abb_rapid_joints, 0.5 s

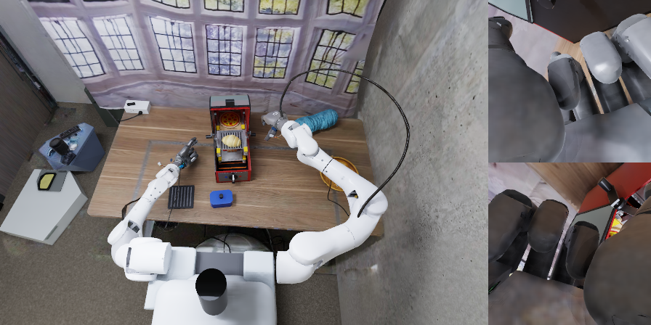R joints 22 -65 -78 -116 -13 -22 37, 637 -145 307, 14 2 -99, -98 -11 -14, 67, tips -53 -126 238, -51 -208 238, -15 -137 142, 7 -135 145, 23 -142 130. L joints 39 40 31 -83 -92 9 19, 696 213 120, 71 -66 25, 36 4 -93, 50, tips -42 134 233, -40 195 234, -12 139 145, 10 140 147, 28 145 133. Camera -161 -49 1350, 52 0 -86, 4 -100 2
T_ROB_R: MoveAbsJ [22.4,-65.0,-77.5,-116.3,-12.7,-22.0,36.8], vmax, fine, tool0;
T_ROB_R: g_MoveTo 67.0;
T_ROB_R: Set_thumb [-53.4,-126.3,237.8];
T_ROB_R: Set_index [-50.9,-207.6,238.5];
T_ROB_R: Set_middle [-14.6,-136.7,142.3];
T_ROB_R: Set_ring [7.4,-135.4,145.0];
T_ROB_R: Set_little [23.1,-141.6,129.7];
T_ROB_L: MoveAbsJ [39.0,40.4,30.6,-82.6,-92.4,8.6,19.1], vmax, fine, tool0;
T_ROB_L: g_MoveTo 49.5;
T_ROB_L: Set_thumb [-41.7,134.4,232.7];
T_ROB_L: Set_index [-40.1,194.9,233.6];
T_ROB_L: Set_middle [-12.2,139.1,144.7];
T_ROB_L: Set_ring [10.2,140.3,146.7];
T_ROB_L: Set_little [28.3,144.8,133.3];

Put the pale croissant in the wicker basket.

T_ROB_R: MoveAbsJ [23.2,-57.9,-78.6,-116.7,-14.3,-31.5,40.4], vmax, fine, tool0;
T_ROB_R: g_MoveTo 76.1;
T_ROB_R: Set_thumb [-54.6,-123.5,237.6];
T_ROB_R: Set_index [-52.2,-211.2,238.1];
T_ROB_L: MoveAbsJ [45.2,47.6,27.0,-92.8,-97.5,13.0,24.0], vmax, fine, tool0;
T_ROB_L: g_MoveTo 52.4;
T_ROB_L: Set_thumb [-41.7,134.6,232.7];
T_ROB_L: Set_index [-40.0,194.6,233.5];
T_ROB_L: Set_middle [-12.3,139.2,144.7];
